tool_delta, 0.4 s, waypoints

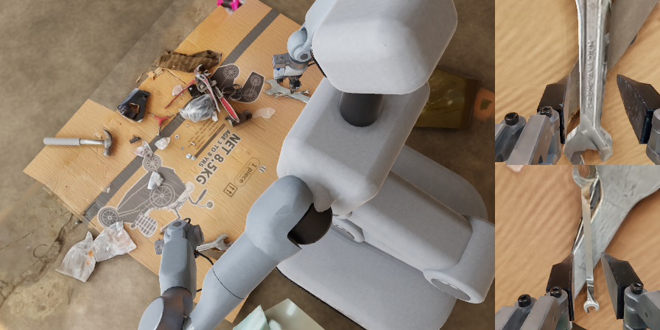R 182 1408 735, 0 100 -3, -12 3 99, 23. L -185 1394 106, 0 100 -1, -23 1 97, 37. Camera 1450, 0 96 28, 100 0 0

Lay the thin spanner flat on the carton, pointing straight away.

R496502529496500499499 L500499501500500500499
